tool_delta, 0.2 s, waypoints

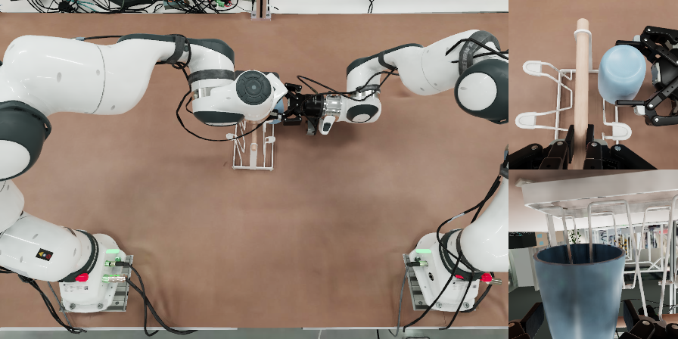R 53 915 576, -100 -3 6, -6 -7 -100, 88. L 5 867 492, 2 94 35, 100 0 -5, 16. Camera 1041, 0 94 35, 100 0 0

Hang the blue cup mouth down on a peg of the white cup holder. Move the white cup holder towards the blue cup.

R500500500500500500460 L496499502500499500484
